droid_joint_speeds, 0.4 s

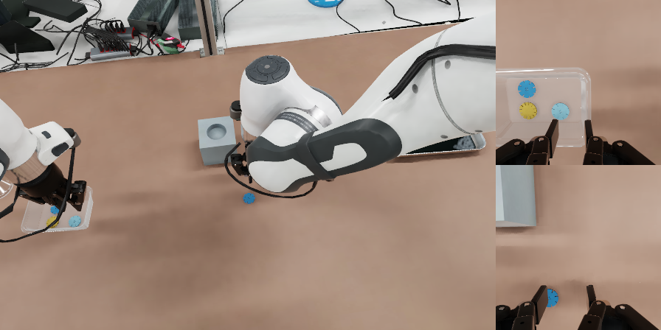R joints 36 33 6 -107 -5 143 46, 477 -90 57, 3 3 -100, 0 -100 -3, 49. L joints -5 10 -17 -141 8 150 -24, 446 348 82, 1 1 -100, -9 -100 -1, 33. Camera 57 -42 799, 52 -2 -85, -11 -99 -4

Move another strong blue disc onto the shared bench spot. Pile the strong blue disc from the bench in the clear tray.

[-0.39, -0.20, -0.03, -0.32, 0.08, 0.13, -0.46, 0.43, -0.40, 0.35, -0.06, 0.49, 0.20, -0.18, -0.59, 0.43]
